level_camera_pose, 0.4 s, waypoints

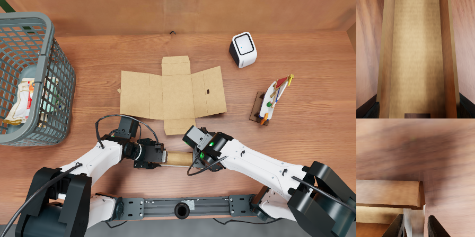R 95 770 92, -5 100 -4, 100 5 -7, 21. L -75 779 110, 62 78 -5, -7 -1 -100, 53. Camera 793, 0 95 33, 100 0 0
R524693273495600496600505493021 L481695278562578495493499400053

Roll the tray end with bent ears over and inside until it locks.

R524691275499600501600501494022 L480696277560580495493499400050
